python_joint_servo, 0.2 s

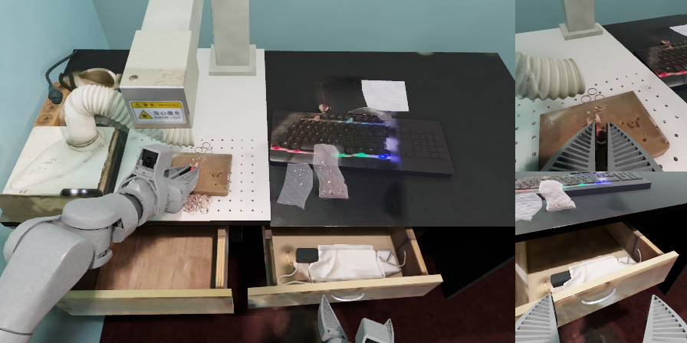R joints -68 1 -1 -102 1 -55 -1, 512 -215 -28, 76 1 -65, 1 -100 -1, 119. L joints 39 -2 0 -70 0 50 2, 664 210 43, 78 0 -62, 0 -100 0, 12. Base. Camera 271 -82 721, 54 18 -82, 35 -94 2
right.servo_j([-1.178, 0.015, -0.016, -1.781, 0.010, -0.955, -0.019])
right.gripper.move(0.119)
left.servo_j([0.675, -0.035, 0.008, -1.223, 0.001, 0.866, 0.035])
left.gripper.move(0.012)
base.move(0.000, 0.000, 0.000)

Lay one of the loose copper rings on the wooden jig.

left.servo_j([0.675, -0.036, 0.008, -1.212, 0.001, 0.853, 0.035])
left.gripper.move(0.007)
